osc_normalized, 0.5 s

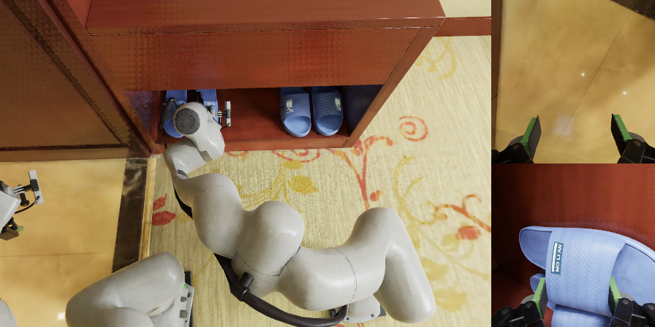R 608 137 138, 62 -4 -79, -78 5 -62, 71. L 228 625 309, 8 20 -98, -93 -33 -15, 87. Camera -31 43 1086, 40 -4 -92, -11 -99 0

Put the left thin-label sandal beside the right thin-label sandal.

[0.001, 0.002, 0.000, 0.000, 0.000, 0.000, 0.24, 0.000, 0.000, 0.000, 0.000, 0.000, 0.000, -0.99]
